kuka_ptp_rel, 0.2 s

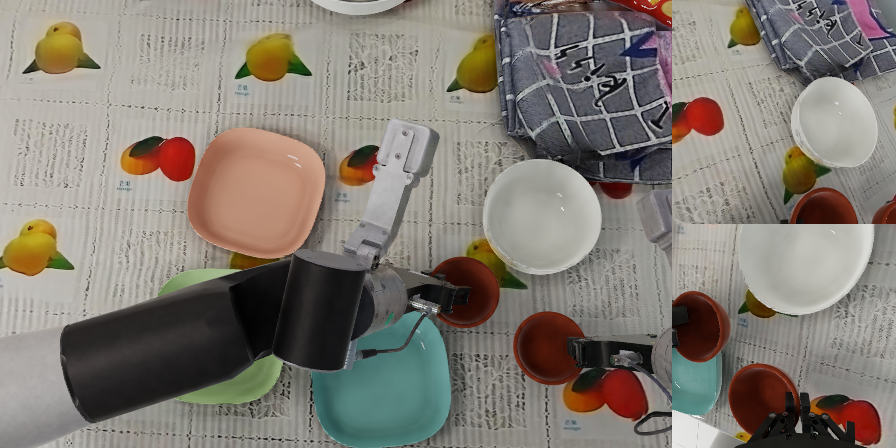R joints 36 87 -62 -119 116 43 -20, 313 -261 80, 20 36 -91, 15 -93 -33, 6. L joints -47 17 72 -98 -115 30 63, 374 -109 83, 30 -43 -85, -34 -88 33, 6. Camera 172 -17 981, 28 1 -96, 3 -100 0

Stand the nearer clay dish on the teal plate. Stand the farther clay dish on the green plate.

R: PTP_REL {A1 0.30, A2 -0.23, A3 0.23, A4 -3.29, A5 1.66, A6 0.09, A7 -3.10}
R: GRIP(0.0)
L: PTP_REL {A1 1.71, A2 5.47, A3 -0.93, A4 -5.06, A5 -0.49, A6 -0.98, A7 0.35}
L: GRIP(0.0)
